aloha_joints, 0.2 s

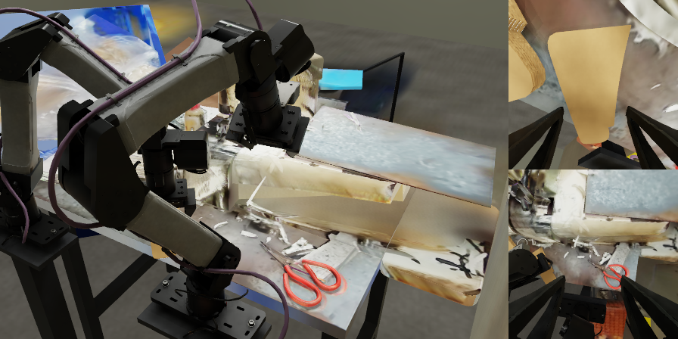R joints -17 53 66 -77 -12 -23, 193 -250 248, 48 8 -88, 16 -99 -1, 73. L joints -60 103 58 -45 0 -98, 147 -25 20, 0 0 -100, 62 -79 0, 82. Camera -453 -579 677, 73 41 -55, 49 -87 0
[-1.044, 1.802, 1.019, -0.794, 0.002, -1.711, 0.91, -0.289, 0.919, 1.160, -1.350, -0.215, -0.394, 0.82]

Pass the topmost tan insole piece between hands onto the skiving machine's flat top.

[-1.006, 1.787, 0.994, -0.768, 0.003, -1.653, 0.92, -0.289, 0.919, 1.160, -1.350, -0.215, -0.394, 0.83]
